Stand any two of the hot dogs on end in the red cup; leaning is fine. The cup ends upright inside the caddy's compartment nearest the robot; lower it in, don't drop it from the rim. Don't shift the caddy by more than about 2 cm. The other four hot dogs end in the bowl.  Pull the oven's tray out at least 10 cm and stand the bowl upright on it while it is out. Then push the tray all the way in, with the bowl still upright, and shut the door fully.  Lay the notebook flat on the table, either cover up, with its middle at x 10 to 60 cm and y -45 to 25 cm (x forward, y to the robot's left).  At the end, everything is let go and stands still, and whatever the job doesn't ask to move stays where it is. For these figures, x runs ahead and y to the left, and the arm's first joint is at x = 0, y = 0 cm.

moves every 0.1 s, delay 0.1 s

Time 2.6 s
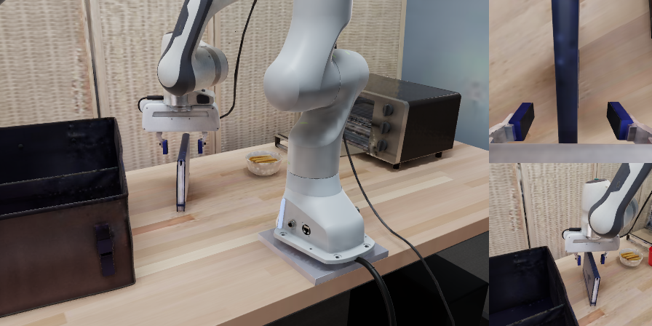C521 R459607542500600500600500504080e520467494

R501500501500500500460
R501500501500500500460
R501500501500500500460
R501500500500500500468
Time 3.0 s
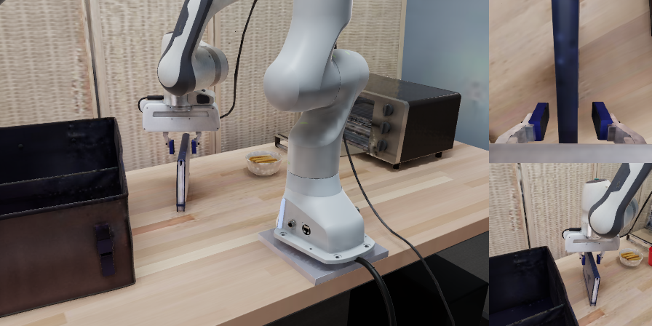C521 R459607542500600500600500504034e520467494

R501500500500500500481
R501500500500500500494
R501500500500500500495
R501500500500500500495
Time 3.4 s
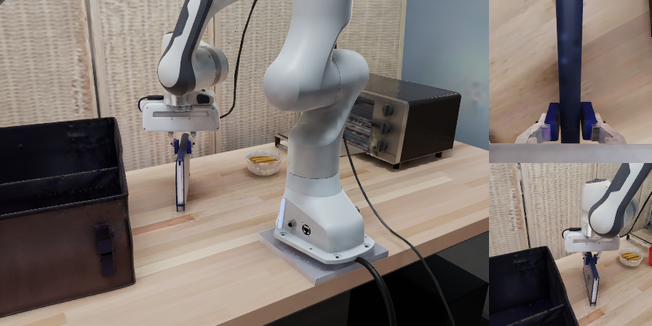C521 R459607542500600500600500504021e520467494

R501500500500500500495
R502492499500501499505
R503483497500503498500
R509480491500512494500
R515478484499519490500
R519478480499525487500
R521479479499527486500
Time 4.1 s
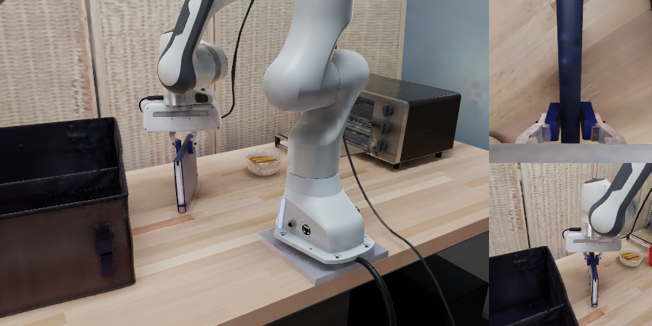C521 R462606539508600497599492488021e522467492

R523481482498528486500
R524484484497528486500
R526488487496529487500
R526490488495529487500
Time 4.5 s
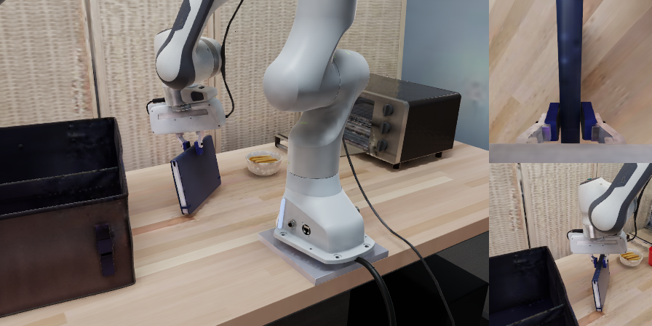C521 R470605533521597490589477461021e523466490

R523495490493528488500
R520498490491527488500
R508504494490520489500
R498509499489514490500
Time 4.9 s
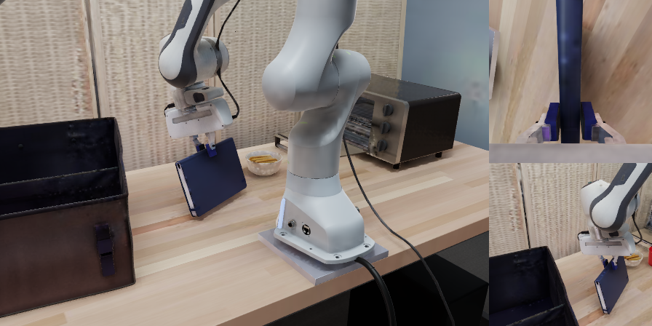C521 R477606531529594481574466442021e523466491

R486513505486508488500
R479516509483505486500
R474517514480503483500
R472518518479502480500
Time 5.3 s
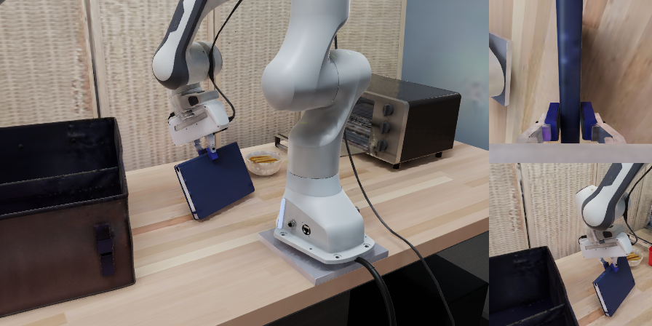C521 R476610532538586467564450442021e516470502

R476517517481501482500
R479515515484501484500
R484510509489501490500
R488505505494500494500
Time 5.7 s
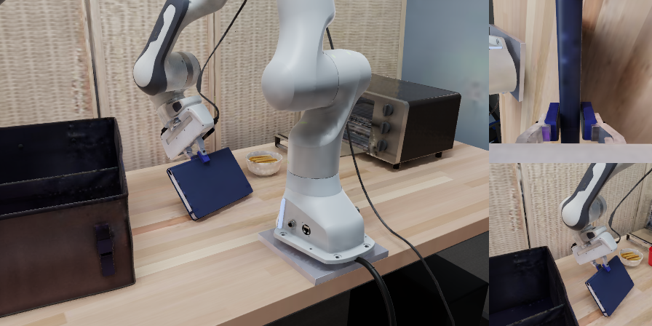C521 R472614536550574455555433450021e506478515

R492502502498500497500
R493500500
R494499500
R494499500
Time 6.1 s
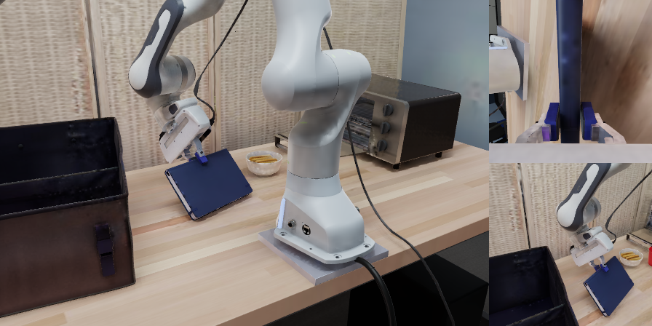C521 R471615537552571452552430452021e504481519

R494499500
R494499500
R493502501500500499540
R491505502500500499540
R492506502499499499540
R494508501499499499528
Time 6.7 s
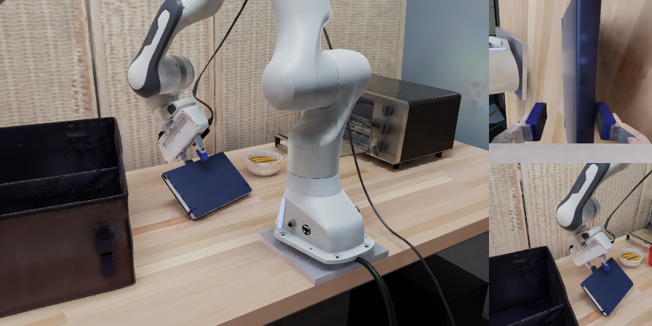C521 R470615538552571453552430451065e503482519

R495509501499499499515
R495508501499499500505
R495508501
R495508501
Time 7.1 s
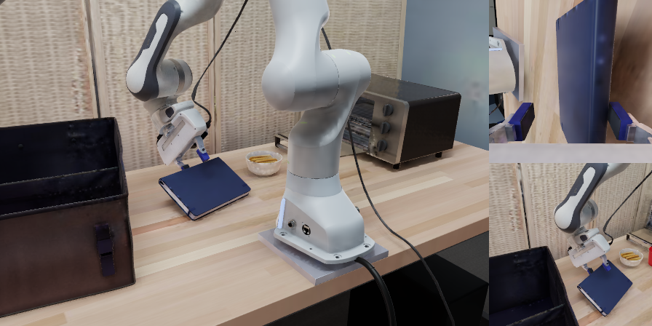C521 R469617538552571452552430451080e501483521

R496508501
R496508501
R495509501
R495508501
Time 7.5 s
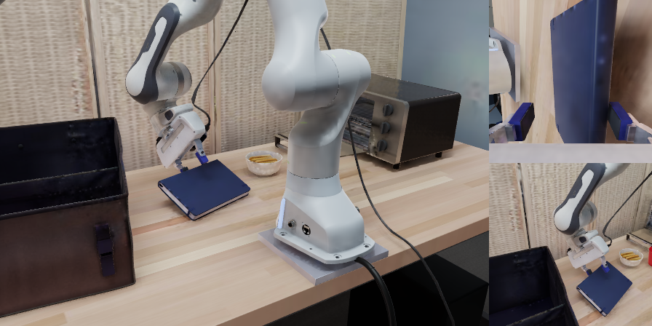C521 R468620539551571452552430451080e500485522

R495508501
R495509501
R495508501
R495508501
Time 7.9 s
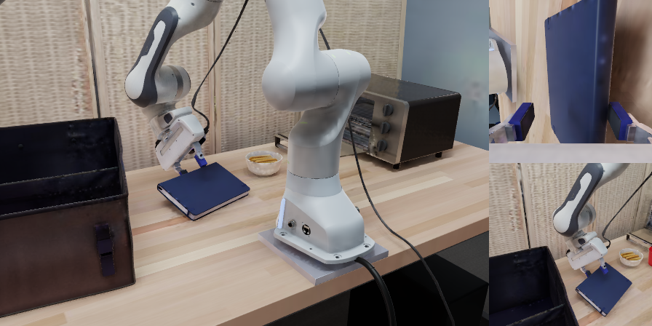C521 R467622540551571452552430451080e499487524

R495508501
R496507501
R496508501
R496508501
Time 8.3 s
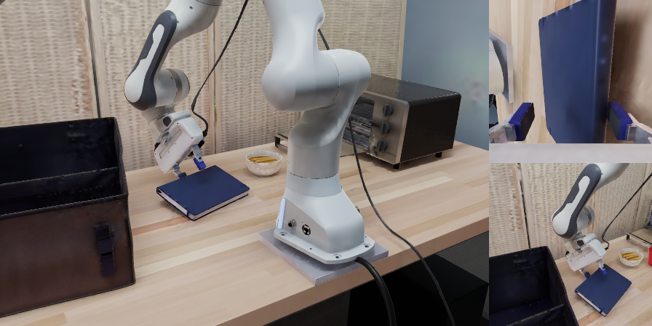C521 R466624541551571452552430451080e498489525

R496509501
R496509500
R496510500
R497510500
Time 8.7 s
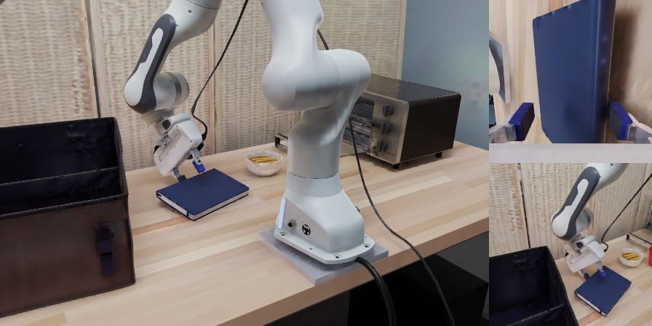C521 R466627542551571452552430451080e496491527

R497510500
R497510500
R497509499
R497509499
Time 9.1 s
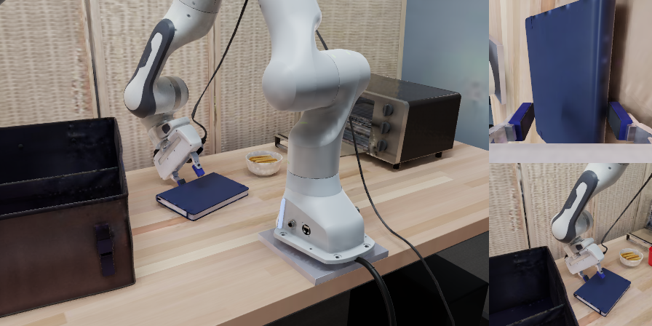C521 R465629542551571452552430451080e495492528

R497512499
R497515500
R500500500500500500500
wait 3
R496499504
R491498508
R487494511
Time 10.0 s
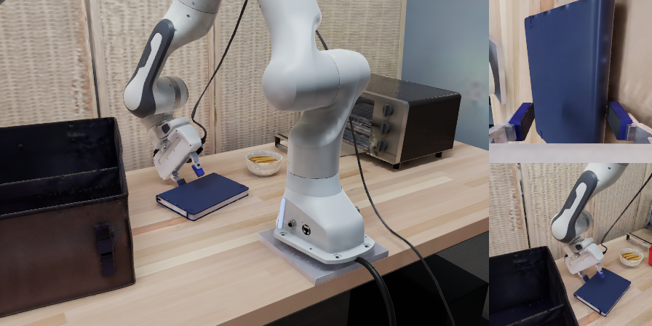C521 R465629543551572453552430450080e495492528

R486490510
R488474506
R491459503
R493446501
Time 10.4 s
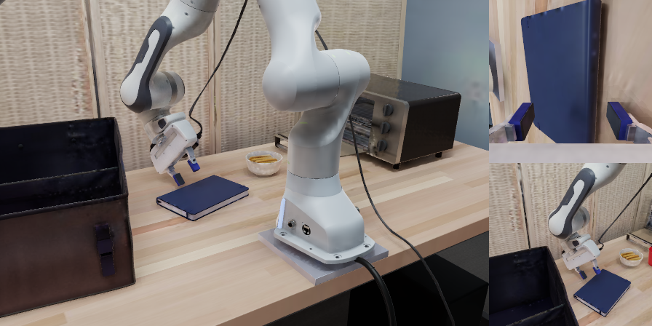C521 R461626547551572453552431450080e495492527

R495434499
R495427497
R495425494
R495426492497500502500
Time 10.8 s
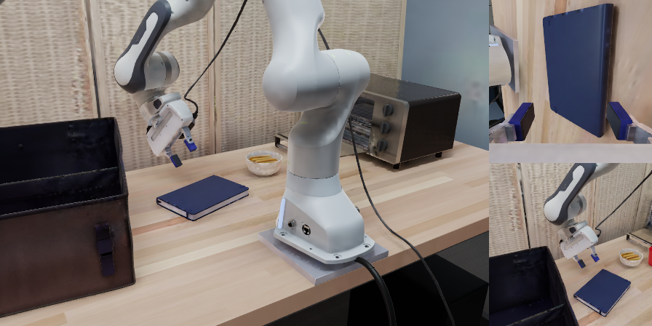C521 R460611550553571454551430450080e498487523

R495429491497500502500
R495434491496500503500
R495439491496501503500
R495457490495500503500
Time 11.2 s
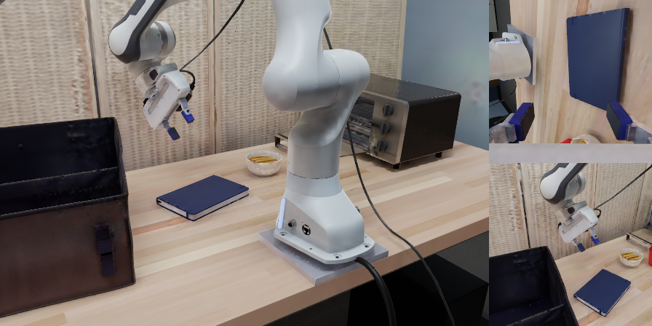C521 R459590552553572455550431448080e503480516

R496473489495500503500
R497487488494500503500
R498493487494500502500
R498494487494500502500
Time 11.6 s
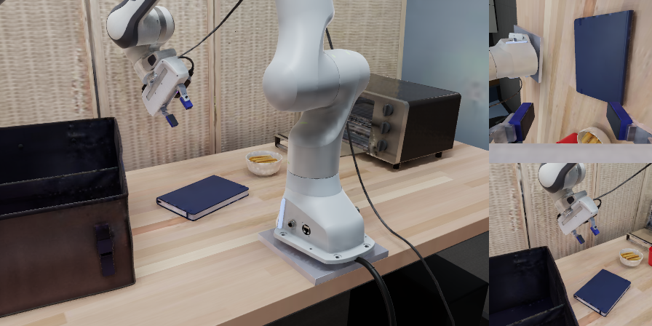C521 R458585552553572456550431447080e505478514

R498494487494500502500
R498494487494500502500
R498494488494500503500
R498495490495500502500
R499496494497500502500
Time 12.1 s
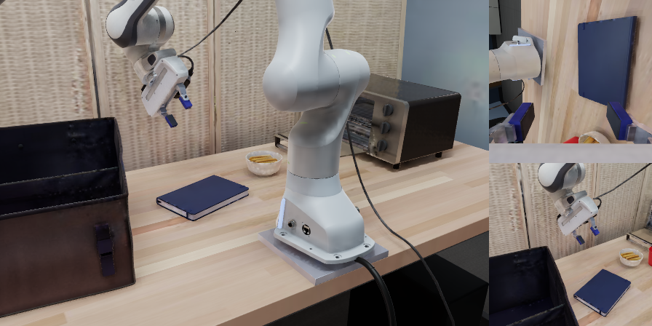C521 R458585550552571453551430450080e505478514

R500496496
R500496496
R500496496
R511497500495495501500
R522498504492490501500
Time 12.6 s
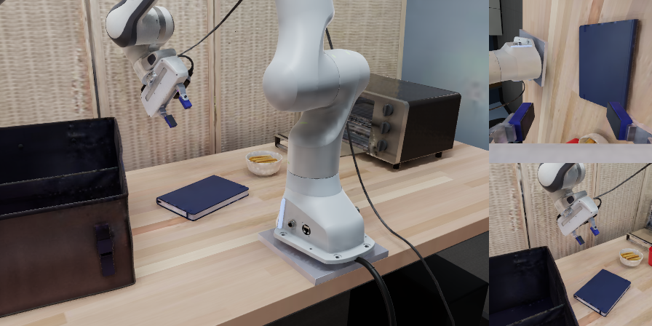C521 R458585549552571452551429451080e505478514

R543499513486482500500
R561502522483475500500
R574505527479471499500
R579507528478469499500
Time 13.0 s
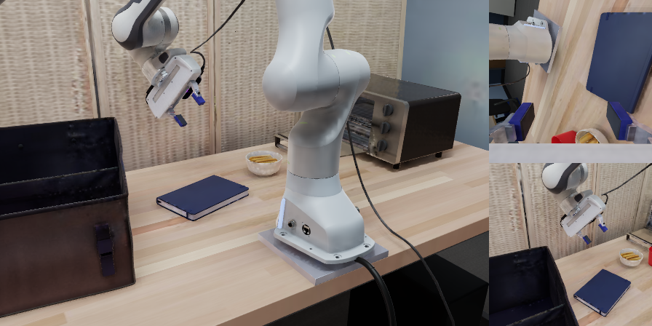C521 R471584554562564454560424475080e507478515

R578507528477468499500
R576507528477468499500
R573507530476467499500
R572507532476467499500
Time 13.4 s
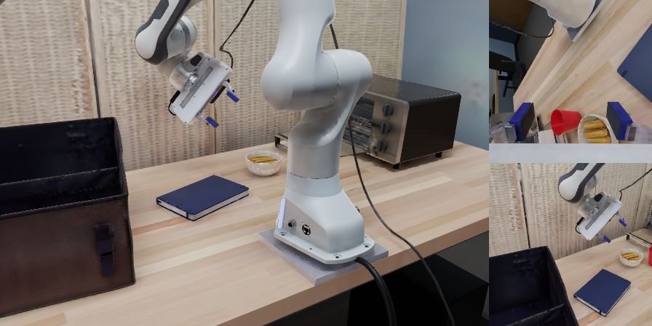C521 R491585563574554461562422508080e509478517

R569509536477467499500
R567512539477467500500
R565514542477467501500
R563514545476467501500
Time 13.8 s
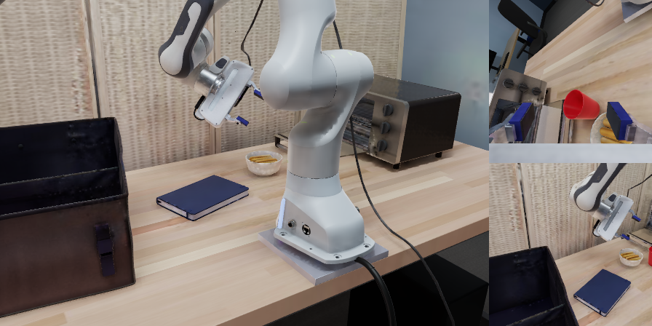C521 R511587574586545475551427546080e512478519

R562515547476467501500
R560515549476467500500
R559516549476467500500
R558517549476466500500
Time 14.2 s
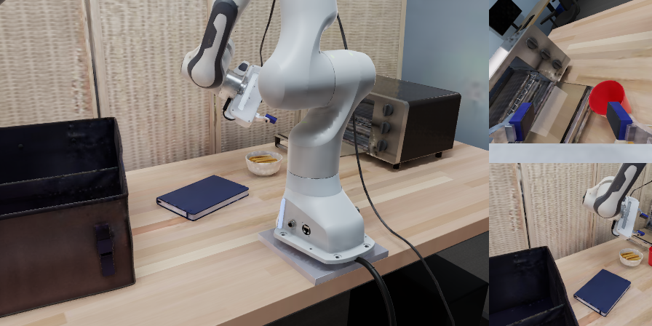C521 R531590592591541497528444578080e517478522

R557518549475466500500
R557518548475466500500
R556518548475467500500
R556518548475467500500
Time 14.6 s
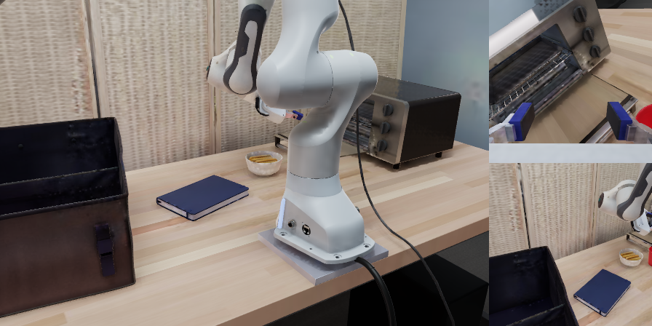C521 R549593608589542517498464593080e522478525

R555519548475467500500
R554519548475467500500
R549518546477469500500
R544517545479472499500
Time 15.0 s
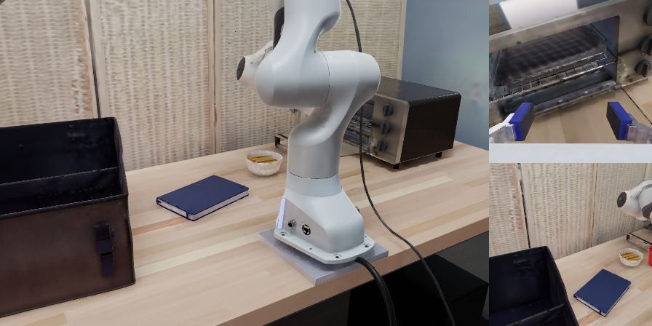C521 R564596620582547532472484595080e529479528

R529515534485479499500
R517513525489485499500
R504512515493491500500
R498510510496494500500
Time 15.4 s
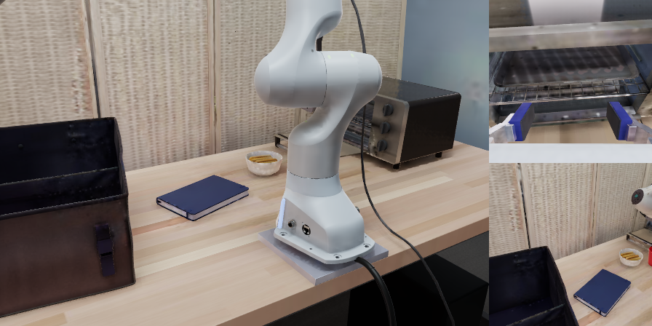C521 R575598629576552540455498589080e534481531

R497508507498495500500
R498507505498496500500
R498507505498496500500
R498506505498496501500
R498506505498496501500
R498507505498496501500
R498507504498496500500
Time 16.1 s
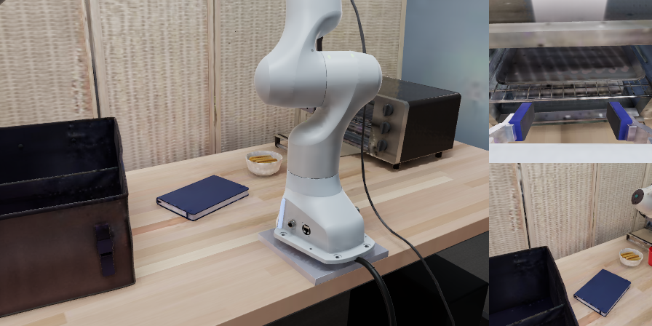C521 R574598630575552540454499589080e534482532

R498507504498496500500
R499507504498496500500
R499506504499496500500
R498506504499496500500
R499506504499497501500
R499507504499497501500
R499507504499497501500
R499507503499497501500
R499507503499497501500
R499507503499497501500
R499507503499497501500
R499507503499497501500
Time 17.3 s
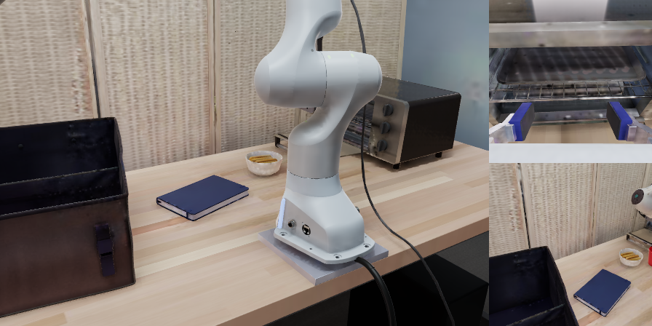C521 R574599630575552540453499588080e534482532

R499506503499497500500
R501504503
R501502503
R501501502
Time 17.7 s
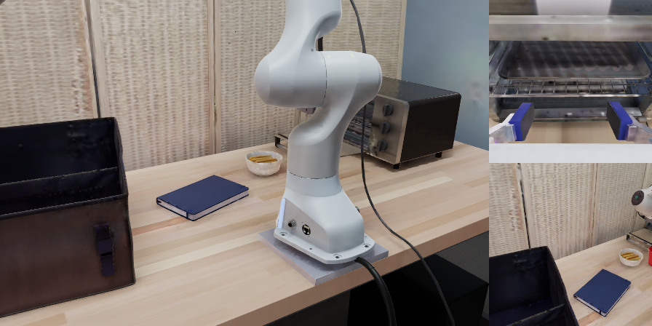C521 R574600630574553542451500587080e534482533

R501500502
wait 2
R510501506500500501495
R519501510500500501495
R528501515
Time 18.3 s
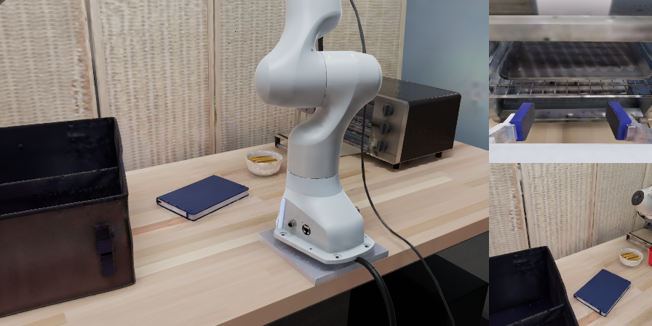C521 R575600631574553542451500587076e534483534

R534502518
R534502519
R532503520
R527503519
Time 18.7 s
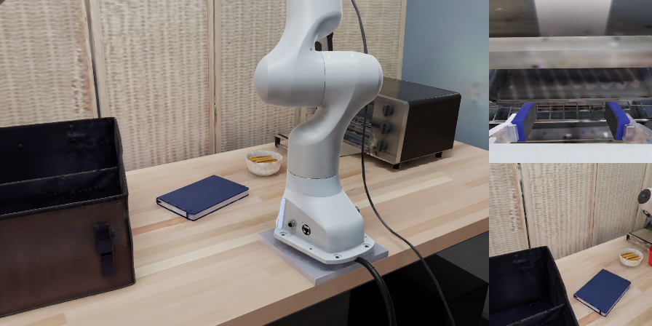C521 R585600636574553541452499587076e537485536

R522503517
R519503516
R518503515
R515505512
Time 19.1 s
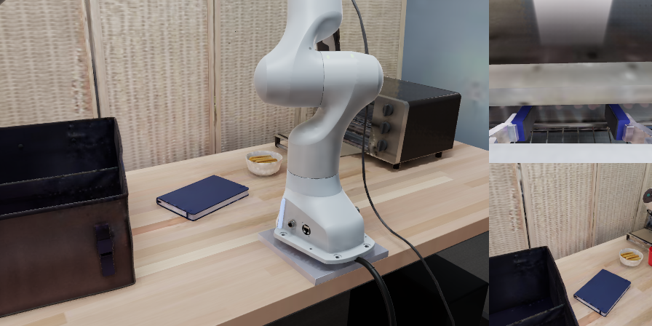C521 R591601639574553541452499587076e539488539

R513508510
R508512507
R504514505
R501513504
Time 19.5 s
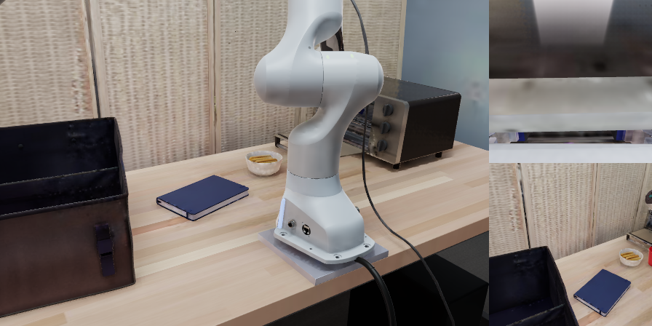C521 R595603641574553541451500587076e541491542

R500512504
R500507503
R499506502
R499506501
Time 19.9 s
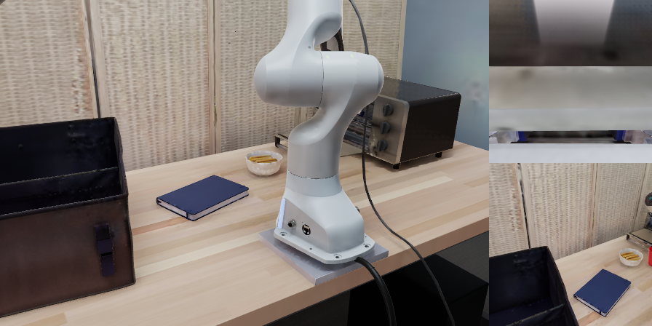C521 R595605642574553541451501587076e541492543

R499506501
R499506501
R499506501
R499506501
R499506500
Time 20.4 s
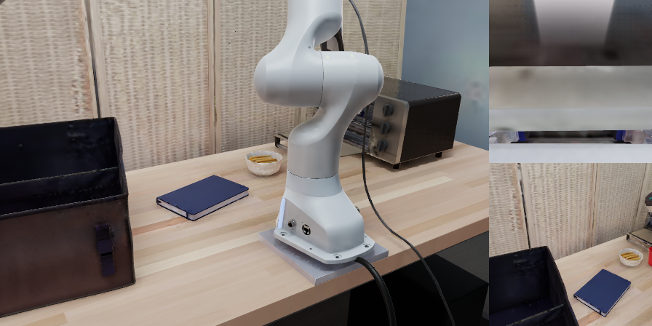C521 R595605642574553542451500587075e541492543

R495505498
R491504496
R486504493
R481503490
R471503483
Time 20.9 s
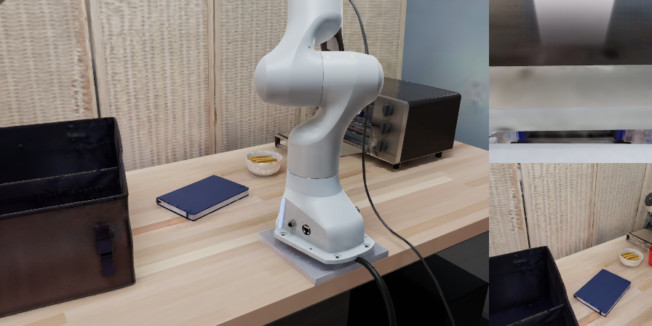C521 R595605643574553542451499587075e540492543

R461503476
R454503470
R449503464
R447503461
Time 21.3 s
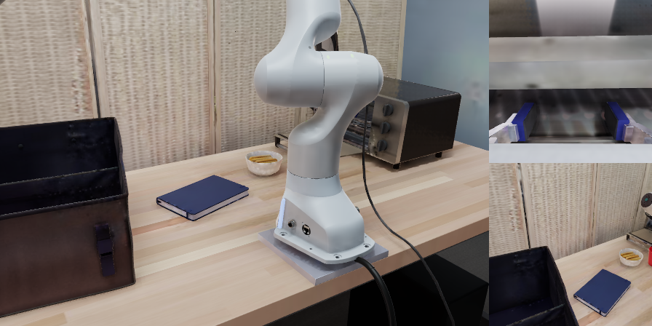C521 R587605641574552543450498587075e537491542

R448503459
R450503458
R452502458497502501500
R456503459497502501500
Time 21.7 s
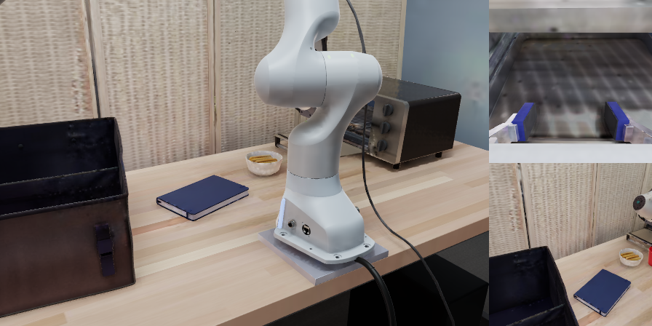C521 R575606635573551545449498586075e533487538

R460503461497502501500
R466503465497502501500
R471504467497503501500
R476504470497503501500
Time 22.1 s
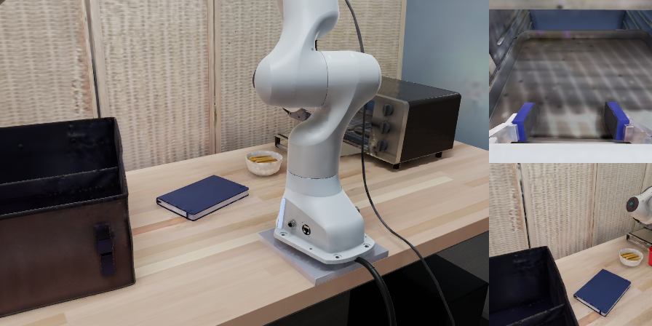C521 R566606630573551545448498586075e530485535

R480504472497503501500
R484504475497503501500
R487504477497503501500
R490504478497503501500
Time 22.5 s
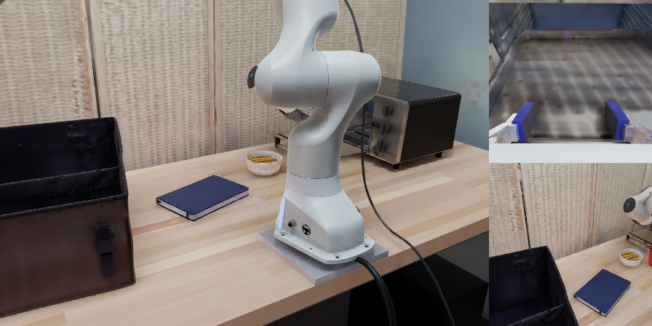C521 R563606628573551545449498586075e529484534

R490504478497503501500
R490504478497503501500
R490504478497503501500
R490504478497503501500
R491504478497503501500
R492494479497503501500
R493485480497503501500
R492479472495504506500
R491474464494506511500
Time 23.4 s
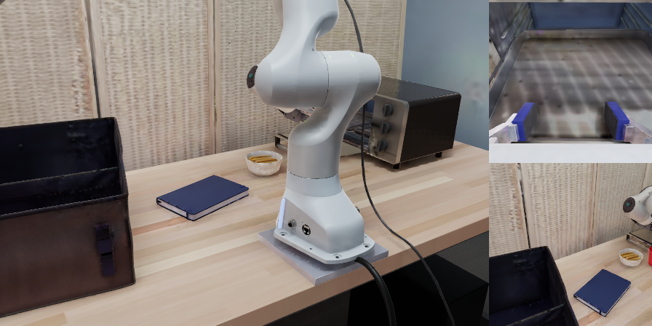C521 R563605628573552544450498586075e530483533

R487478446491508521500
R485483431488511528500
R484490419487512534500
R483494414487513536500
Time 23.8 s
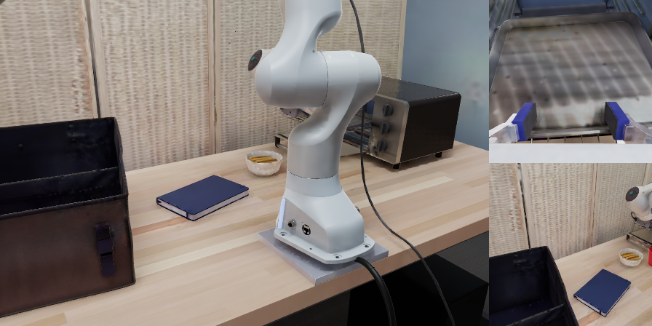C521 R559604619564569534457496590075e532479528

R480498412487514537500
R500500500500500500500
R500500500500500500500
R503496503
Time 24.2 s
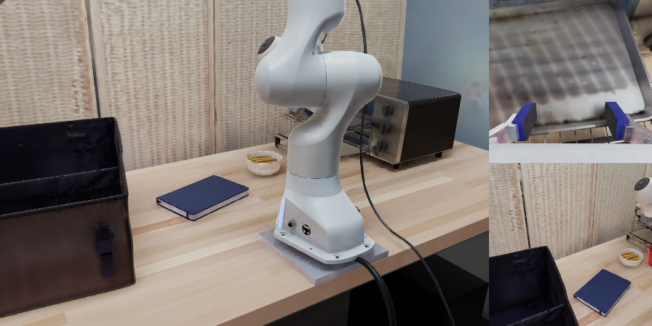C521 R560603614557577529460495592075e535475522

R502496501
R502496499
R501497499
R501497498
R501497498
R501487498
R501477498
R498470488498502504500
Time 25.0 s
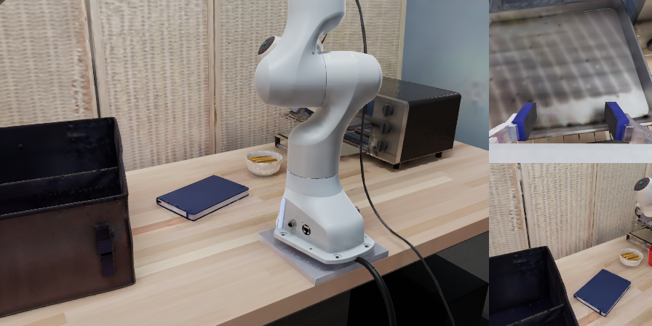C521 R560602615557577530460494591075e535475522

R496465476496504509500
R491468457492506517500
R487475440490507524500
R483484427489508529500
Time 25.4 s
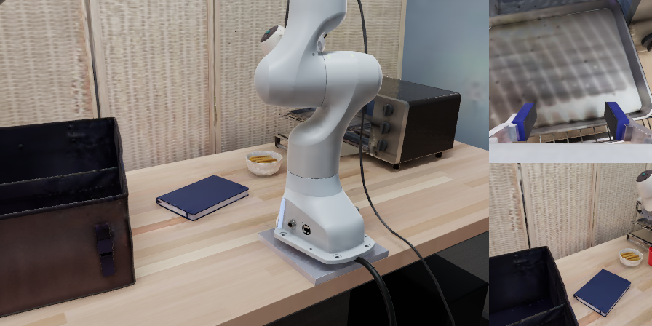C521 R559597614551583524465495593075e536473517

R481490421488508531500
R479499420489507529500
R478506422491507527500
R479516426492506524500
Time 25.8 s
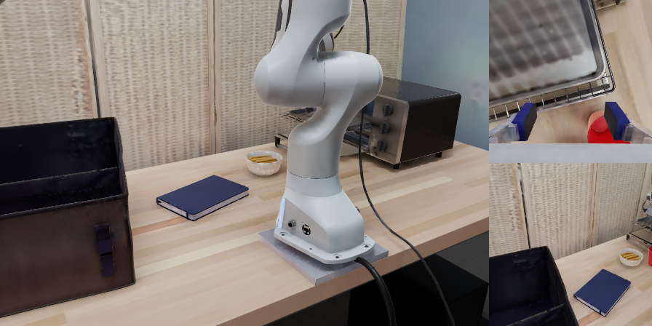C521 R555597597526596509475498597075e538468506

R479523429493505521500
R482525441495503517500
R482525452497502514500
R484523466498501509500
